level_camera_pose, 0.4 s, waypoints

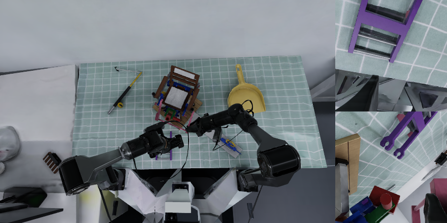R 39 914 206, -82 57 -10, -32 -60 -73, 14. L -55 912 124, 18 98 3, 94 -18 30, 98. Camera 1062, -6 95 30, 100 6 0
R510728302418557490468440427014 L486728281518598503594482530098

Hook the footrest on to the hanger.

R510728302418557490468440427000 L482751278500599514600500499100
